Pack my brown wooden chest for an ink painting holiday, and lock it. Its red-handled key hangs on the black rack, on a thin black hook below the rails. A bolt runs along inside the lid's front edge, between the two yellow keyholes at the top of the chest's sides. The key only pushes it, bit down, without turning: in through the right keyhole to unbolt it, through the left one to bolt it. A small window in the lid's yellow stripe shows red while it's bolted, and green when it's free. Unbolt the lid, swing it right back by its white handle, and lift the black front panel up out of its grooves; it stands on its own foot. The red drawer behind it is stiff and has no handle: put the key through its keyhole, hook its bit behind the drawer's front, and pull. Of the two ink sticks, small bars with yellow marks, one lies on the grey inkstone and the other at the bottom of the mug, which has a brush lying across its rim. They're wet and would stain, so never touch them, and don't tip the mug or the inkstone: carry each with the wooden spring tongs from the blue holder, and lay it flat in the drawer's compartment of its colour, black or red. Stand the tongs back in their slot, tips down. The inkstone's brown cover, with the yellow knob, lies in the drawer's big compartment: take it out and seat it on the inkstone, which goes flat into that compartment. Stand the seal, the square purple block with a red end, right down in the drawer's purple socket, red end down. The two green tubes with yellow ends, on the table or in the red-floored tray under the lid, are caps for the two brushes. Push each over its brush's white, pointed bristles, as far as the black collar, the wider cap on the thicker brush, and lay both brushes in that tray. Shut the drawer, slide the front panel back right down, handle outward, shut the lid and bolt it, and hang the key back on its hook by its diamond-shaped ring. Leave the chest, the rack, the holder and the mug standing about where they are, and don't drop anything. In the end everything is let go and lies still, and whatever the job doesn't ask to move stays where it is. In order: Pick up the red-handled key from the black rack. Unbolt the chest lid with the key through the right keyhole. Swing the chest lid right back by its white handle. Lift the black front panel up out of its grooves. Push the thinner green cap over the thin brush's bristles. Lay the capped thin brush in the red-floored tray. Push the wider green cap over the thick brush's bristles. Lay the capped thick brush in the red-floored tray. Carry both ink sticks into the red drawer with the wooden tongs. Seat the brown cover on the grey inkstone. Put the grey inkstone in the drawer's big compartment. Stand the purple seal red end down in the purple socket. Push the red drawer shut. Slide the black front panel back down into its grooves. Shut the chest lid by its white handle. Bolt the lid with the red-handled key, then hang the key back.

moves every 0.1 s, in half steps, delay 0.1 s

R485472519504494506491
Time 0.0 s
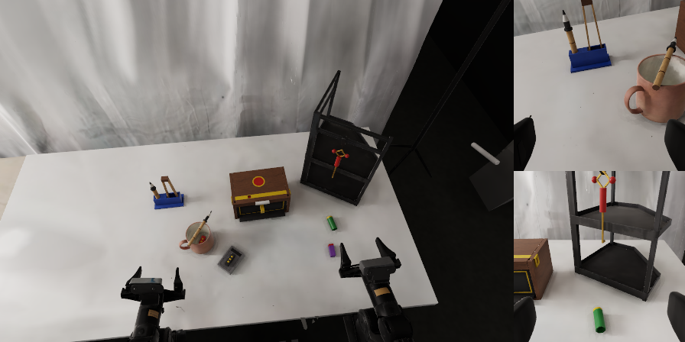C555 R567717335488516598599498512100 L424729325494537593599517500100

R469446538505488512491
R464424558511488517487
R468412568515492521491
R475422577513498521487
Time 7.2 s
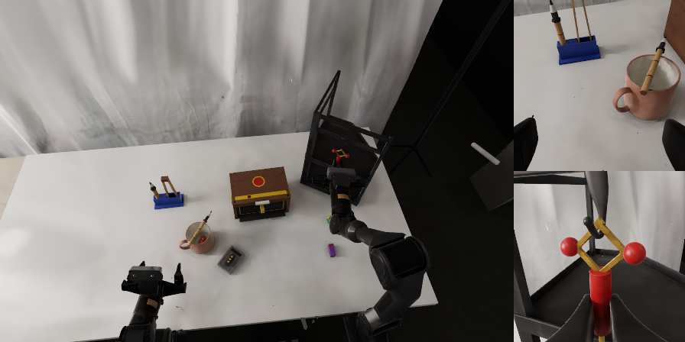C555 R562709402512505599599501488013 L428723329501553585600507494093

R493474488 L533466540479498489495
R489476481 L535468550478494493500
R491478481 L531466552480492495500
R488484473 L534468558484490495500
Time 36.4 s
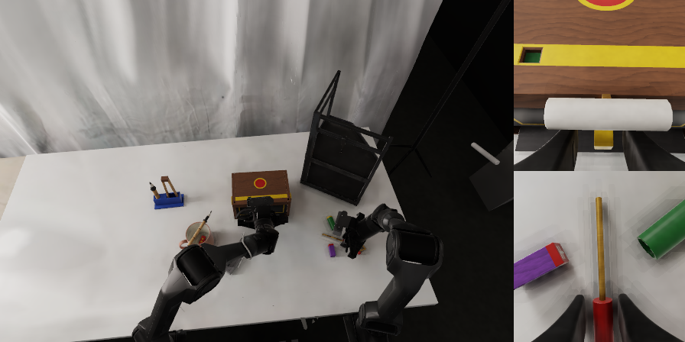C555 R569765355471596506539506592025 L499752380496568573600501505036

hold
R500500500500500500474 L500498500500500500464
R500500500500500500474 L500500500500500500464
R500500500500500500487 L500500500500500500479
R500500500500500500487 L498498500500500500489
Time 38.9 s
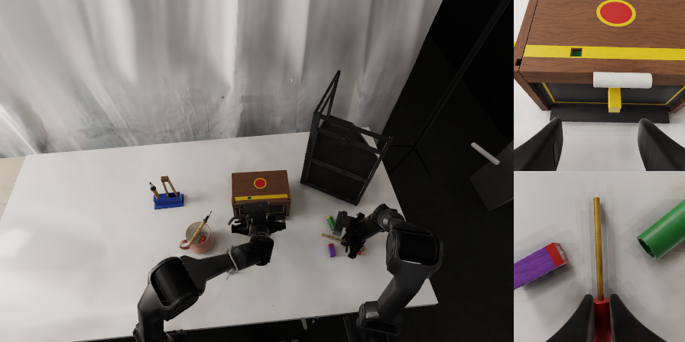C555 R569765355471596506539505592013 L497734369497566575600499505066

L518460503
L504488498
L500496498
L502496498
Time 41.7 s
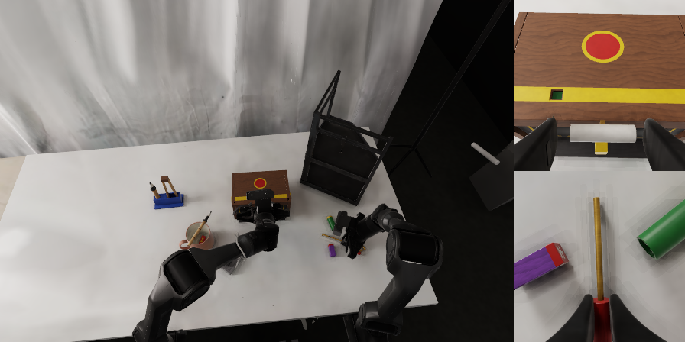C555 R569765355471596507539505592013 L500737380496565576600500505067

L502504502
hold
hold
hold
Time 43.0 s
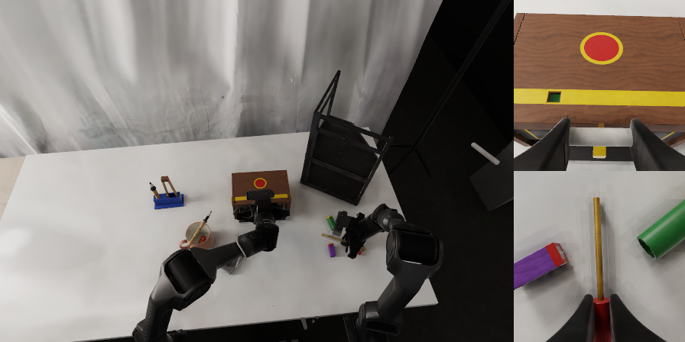C555 R569765355471596507539505592013 L500737380497564577600499505046

hold
L498478502
L496454506502500500500
L495434514506500500500
L495416520508500501500
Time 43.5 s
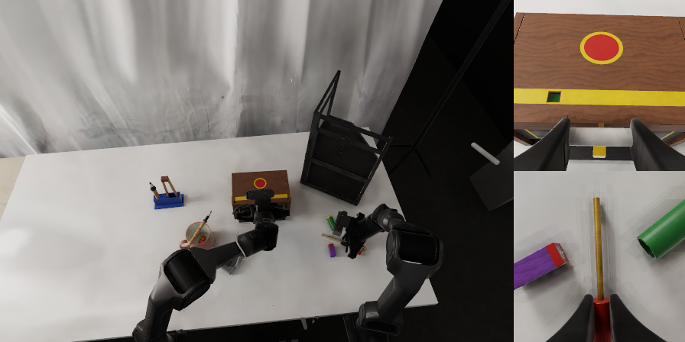C555 R569765355471596507539505592013 L500736380497565576600499504046

L496404530510498501500
L496400538512498501500
L495402548512500501500
L493408554512500501500
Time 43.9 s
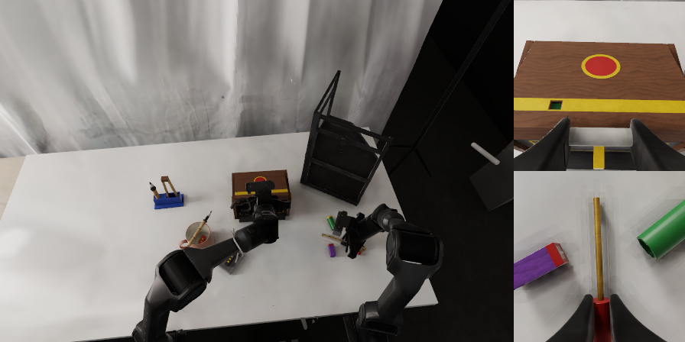C555 R569765355471596507539505592013 L500725384496563577600500505046

L490416559512500501500
L490424561512500501500
L490438563510500501500
L490446565508498501500
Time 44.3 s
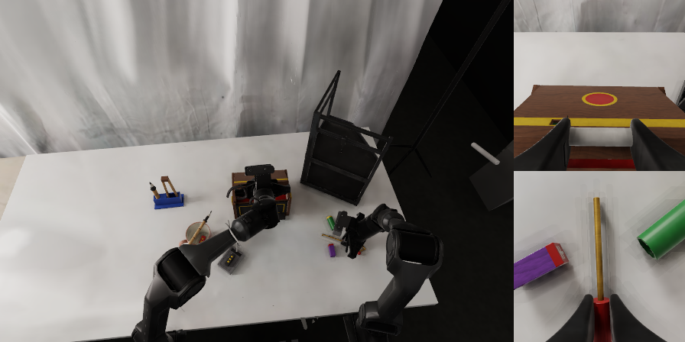C555 R569765355471596507539505592013 L499714392497558581600499504046

L492454568508498501500
L491460570506498500500
L491470570506498500500
L491474572
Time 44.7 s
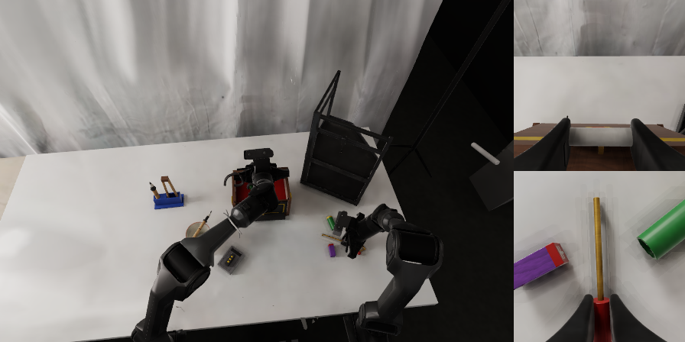C555 R569765355471596507539505592013 L499707403497555584600499504046

L491482572504498502500
L492488566504498502500
L493494546
L492498538502498500500
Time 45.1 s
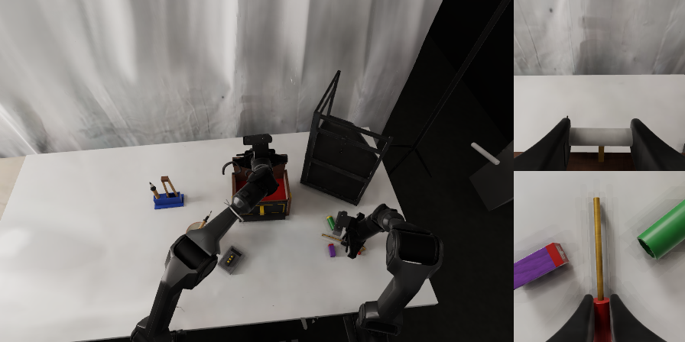C555 R569765355471596507539505592013 L499705414497552585600499504046

L492500534
L494502534502498500500
L492502530
L493502520
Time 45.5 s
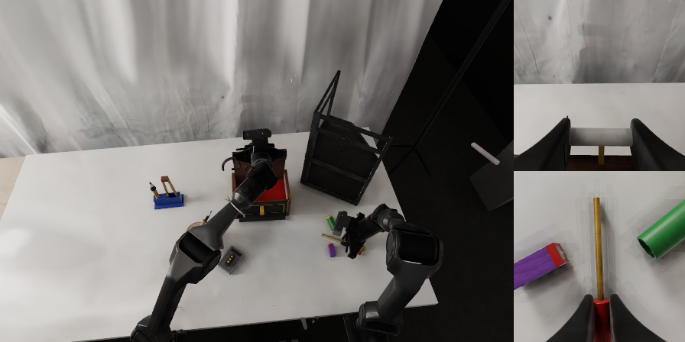C555 R569765355471596507539505592013 L499705418497551586600499504046

L493502518
L493504518
L493504520
L493504520500498500500
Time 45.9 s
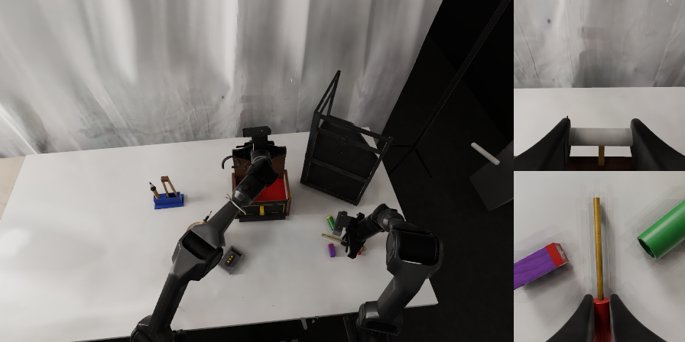C555 R569765355471596507539505592013 L498705422497550586600499504046

L493504516
L493502510
L494502506
L494502504
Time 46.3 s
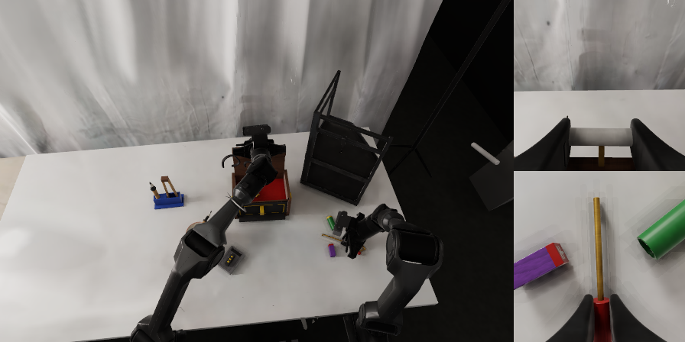C555 R569765355471596507539505592013 L498705423497550587600499504046

L494502504
L494502504
L494500502
L494500502
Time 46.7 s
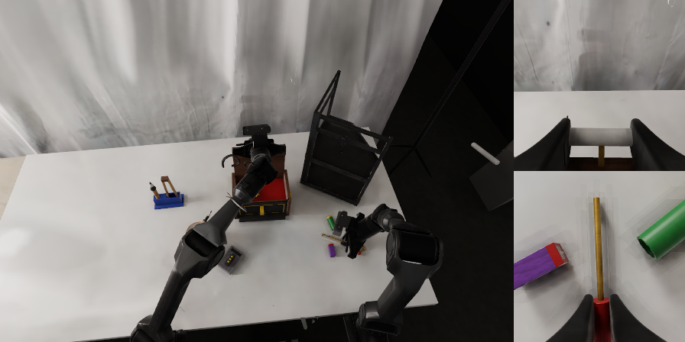C555 R569765355471596506539505592013 L498705423497550587600499504046

L494500502
L494500502
L494500502
L496500502
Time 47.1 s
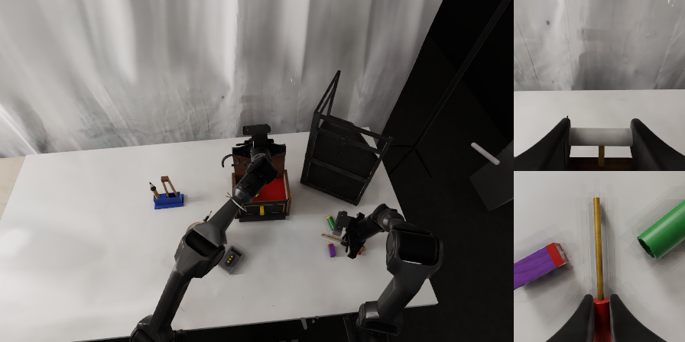C555 R569765355471596506539506592013 L498705423497550587600499504046

L496502502
L496500500
L496500500
L496502500
hold
L496502500
L496500500
hold
L498502500500500500530
L498502500500500500530
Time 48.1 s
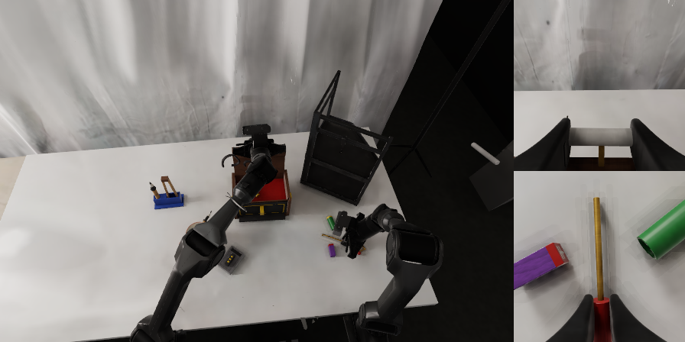C555 R569765355471596506539506592013 L497706424496551586600500505056

L502496500500500500519
L514492495
L520490493
L520494495502506498500
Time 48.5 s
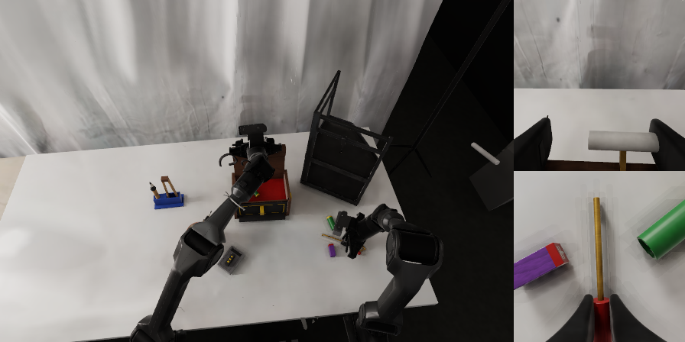C555 R569765355471596506539506592013 L495706424494551586600500507075

L516494497
L516478475
L515458455
L512448433
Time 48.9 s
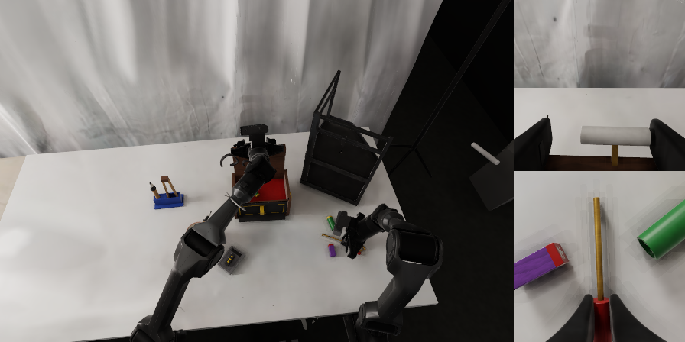C555 R569765355471596507539505592013 L497705421495552585600500505075

L507446422
L499458430
L504500442496498500491
L509538448492498497491
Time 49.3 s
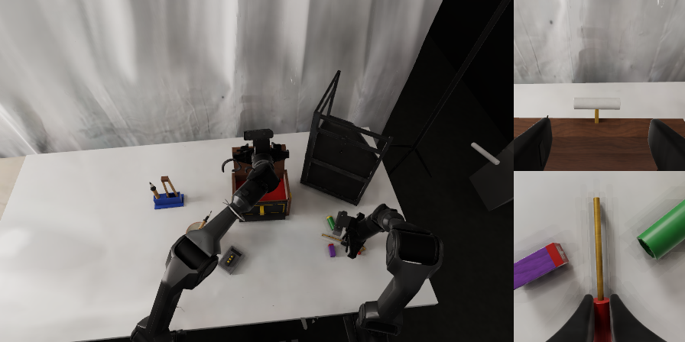C555 R569765355471596507539505592013 L500698410498551586600499503072

L513562449488498497495
L510548465492498497500
L512542463494500498491
L511544459494502498491
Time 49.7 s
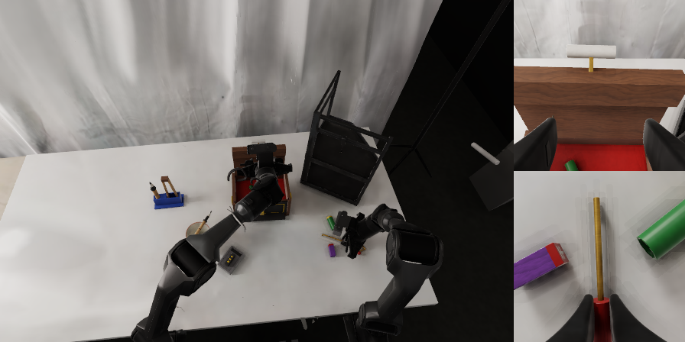C555 R569765355471596507539505592013 L502708402497557582600499505063

L511554451492502497500
L511542461494502498500
L507542458494500498492
L501544454492500497492
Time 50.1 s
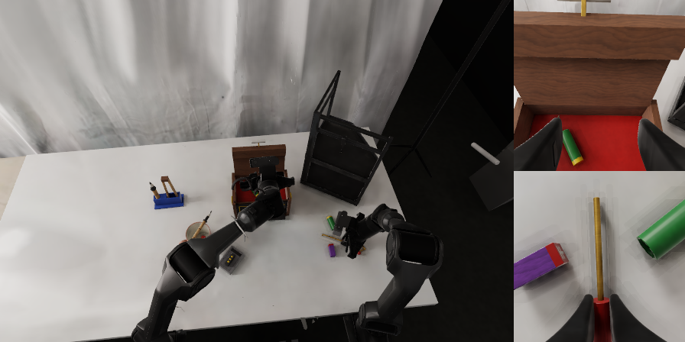C555 R569765355471596507539505592013 L504717395497562579600499504055

L501552446492500497500
L501540458494502500500
L497540456494502500491
L493544449494500500491
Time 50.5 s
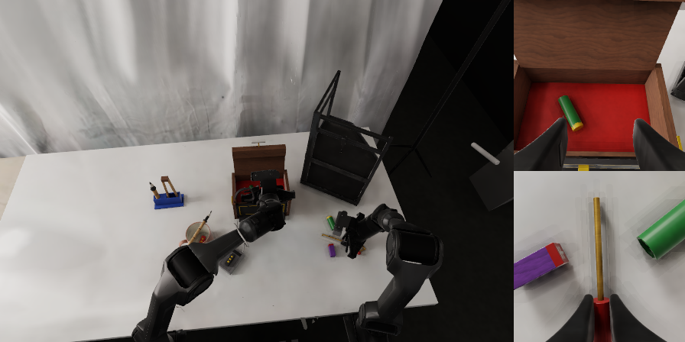C555 R569765355471596507539505592013 L504726387497566575600499504047

L492550443492500499500
L493540455494500500500
L492532461494500500492
L490524467496500500492
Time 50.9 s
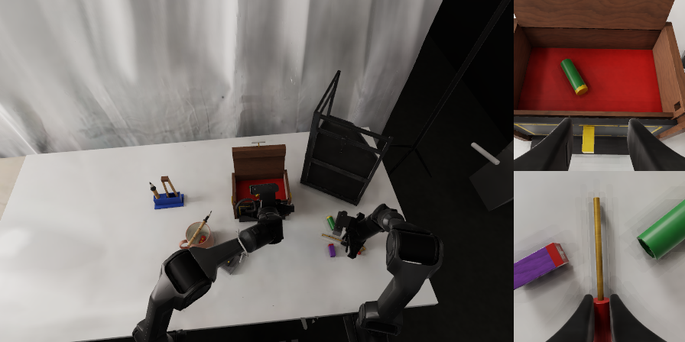C555 R569765355471596507539505592013 L503734379497569572600500505040

L488522469
L490520473498500500500
L491516477
L491512481
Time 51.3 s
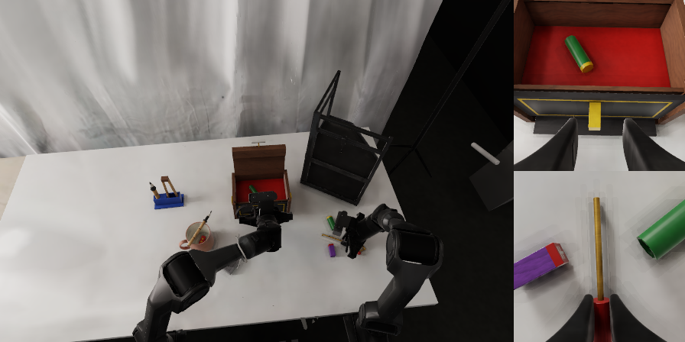C555 R569765355471596507539505592013 L501738374496571570600500505036

L493508484498500500500
L493508486
L493508486
L491510483
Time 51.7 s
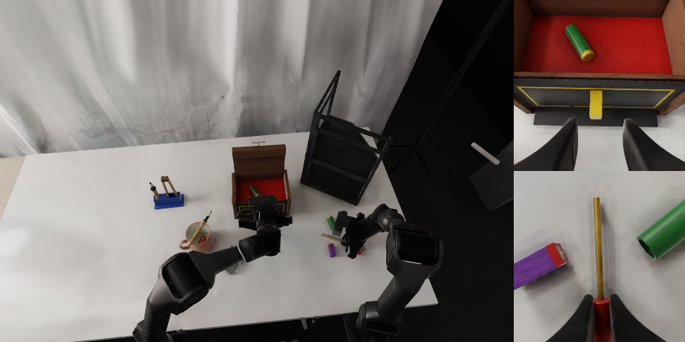C555 R569765355471596507539505592013 L501740372497572570600500505036

L493508488
L494502494
L496498498
L496496500
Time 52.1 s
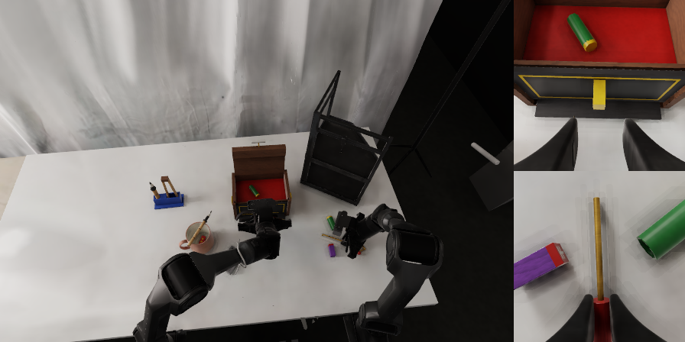C555 R569765355471596507539505592013 L501741370497572569600500505036

L496496498
L496498500
L498500500
hold
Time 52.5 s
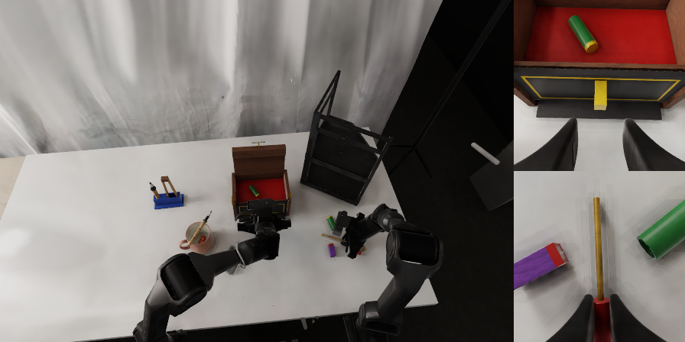C555 R569765355471596507539505592013 L500740370497572570600500505036

hold
R500484500 L497516518
R502470502 L496530532
R502460502 L498538538
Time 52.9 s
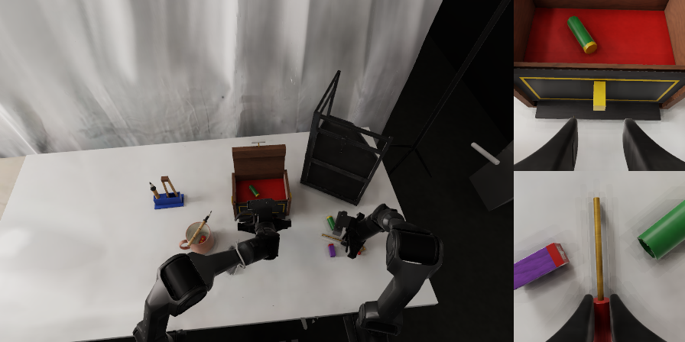C555 R569765354471596506540507592013 L500741371498571570600499504036

R502464506 L496534532
R504466506 L498528530
R504470506 L500524528
R504470506 L500524528
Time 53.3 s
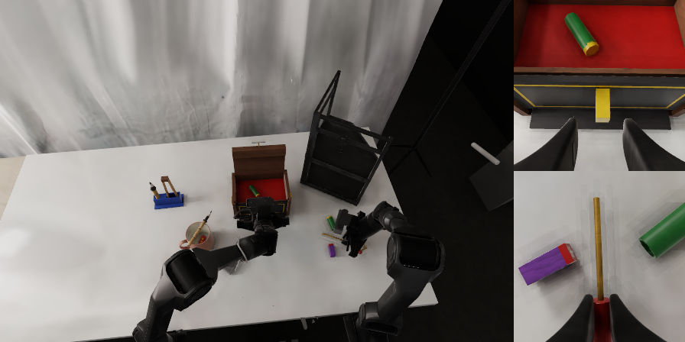C555 R569761354471596505539507592013 L500746375498572570600500504036

R504472506 L500522524
R506472506 L501520522
R505474508 L501518522
R505474508 L501518522
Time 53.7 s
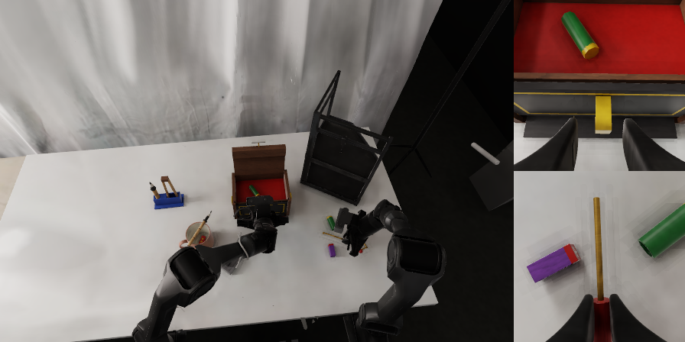C555 R569758354471596505539507592013 L500749378498572570600500504036

R505474508 L501518522
R506478506 L501514518
R506482506 L501510512
R506486506 L499506510
